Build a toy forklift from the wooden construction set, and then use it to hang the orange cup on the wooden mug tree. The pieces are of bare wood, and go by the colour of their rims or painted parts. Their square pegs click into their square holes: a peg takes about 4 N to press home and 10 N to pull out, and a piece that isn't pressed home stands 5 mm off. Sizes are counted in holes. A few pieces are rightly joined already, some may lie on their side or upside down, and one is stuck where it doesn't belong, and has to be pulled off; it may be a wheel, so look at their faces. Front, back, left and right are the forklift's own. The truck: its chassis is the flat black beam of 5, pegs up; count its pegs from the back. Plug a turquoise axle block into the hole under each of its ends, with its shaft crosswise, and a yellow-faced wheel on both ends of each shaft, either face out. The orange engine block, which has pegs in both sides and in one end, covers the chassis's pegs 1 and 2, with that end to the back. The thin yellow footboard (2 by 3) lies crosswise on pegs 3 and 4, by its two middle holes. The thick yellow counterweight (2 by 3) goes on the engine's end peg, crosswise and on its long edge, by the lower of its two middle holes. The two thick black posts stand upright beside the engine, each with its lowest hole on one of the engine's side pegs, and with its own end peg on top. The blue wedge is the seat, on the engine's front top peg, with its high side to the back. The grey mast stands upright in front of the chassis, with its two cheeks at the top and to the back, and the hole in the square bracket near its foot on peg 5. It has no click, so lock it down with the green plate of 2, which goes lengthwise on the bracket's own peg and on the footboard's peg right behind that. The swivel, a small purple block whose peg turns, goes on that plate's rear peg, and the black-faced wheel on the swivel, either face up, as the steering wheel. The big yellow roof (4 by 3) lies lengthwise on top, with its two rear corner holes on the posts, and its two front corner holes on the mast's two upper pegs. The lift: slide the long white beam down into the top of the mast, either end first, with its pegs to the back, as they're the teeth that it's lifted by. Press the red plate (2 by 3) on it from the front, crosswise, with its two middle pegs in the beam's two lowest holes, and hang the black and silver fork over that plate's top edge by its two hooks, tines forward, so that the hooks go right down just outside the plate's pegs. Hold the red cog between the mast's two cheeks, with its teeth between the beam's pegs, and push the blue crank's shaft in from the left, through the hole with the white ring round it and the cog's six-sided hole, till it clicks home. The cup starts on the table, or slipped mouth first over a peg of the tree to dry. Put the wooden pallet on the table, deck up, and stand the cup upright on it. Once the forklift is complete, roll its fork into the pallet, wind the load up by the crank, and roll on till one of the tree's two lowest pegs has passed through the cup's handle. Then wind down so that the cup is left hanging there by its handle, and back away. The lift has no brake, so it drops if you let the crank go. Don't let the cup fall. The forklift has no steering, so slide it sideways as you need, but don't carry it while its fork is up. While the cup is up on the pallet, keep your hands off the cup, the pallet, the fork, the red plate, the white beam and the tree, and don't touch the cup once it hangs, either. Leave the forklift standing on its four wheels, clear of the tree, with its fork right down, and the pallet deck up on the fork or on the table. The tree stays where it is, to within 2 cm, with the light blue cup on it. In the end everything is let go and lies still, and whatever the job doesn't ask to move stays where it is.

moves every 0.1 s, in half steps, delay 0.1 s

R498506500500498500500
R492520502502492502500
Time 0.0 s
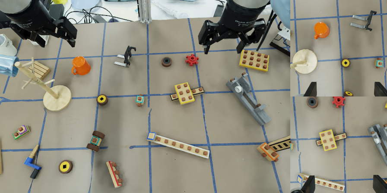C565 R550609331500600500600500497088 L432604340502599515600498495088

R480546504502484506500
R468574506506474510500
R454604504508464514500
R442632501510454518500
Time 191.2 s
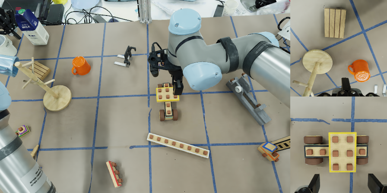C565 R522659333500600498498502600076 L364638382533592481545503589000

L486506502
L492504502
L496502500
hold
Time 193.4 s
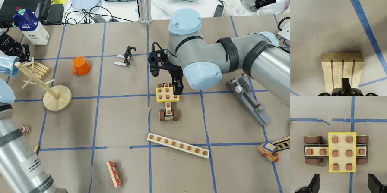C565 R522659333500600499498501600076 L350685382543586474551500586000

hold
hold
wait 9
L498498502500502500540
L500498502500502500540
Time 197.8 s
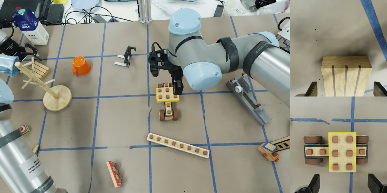C565 R522659333500600499498501600076 L352691380543586474551500586086

L508508496
L508508498
L506506498
L506506498
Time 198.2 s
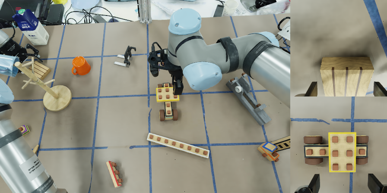C565 R522659333500600499498501600076 L353692379543586474551500586086

L506506498
L506506498
L506504498
L506504498
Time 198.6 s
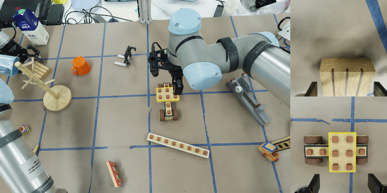C565 R522659333500600499498501600076 L354693379543586474551500586086

L506504498
L506504498
L506504498
L506504498
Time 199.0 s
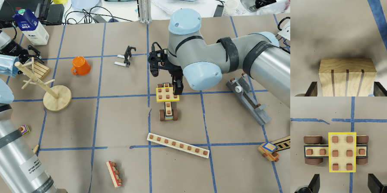C565 R522659333500600499498501600076 L354694379543586474551500586086

L506504498
L504502500
hold
hold
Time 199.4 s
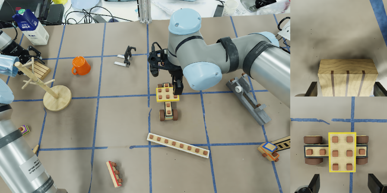C565 R522659333500600499498501600076 L355695379543586474551500586086

hold
L502500500500500500460
L502500500500500500460
L502498500500500500460
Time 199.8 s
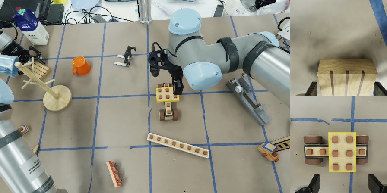C565 R522659333500600499498501600076 L355695379543586474551500586086

hold
L500500500500500500460
L500500500500500500460
L500500500500500500460
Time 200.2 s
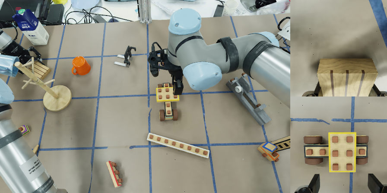C565 R522659333500600499498501600076 L355695379543586474551500586069

L500500500500500500460
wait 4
L498466500
L496432500
L496432500
L496444502
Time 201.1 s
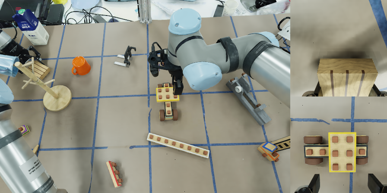C565 R522659333500600499498501600076 L355692379543586474551500586069

L496464500
L496482500
L496492500
hold
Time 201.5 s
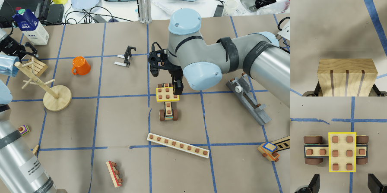C565 R522659333500600499498501600076 L355686379543586474551500586069

L498504500
L500506500
L500506500
L500506500
L502506498
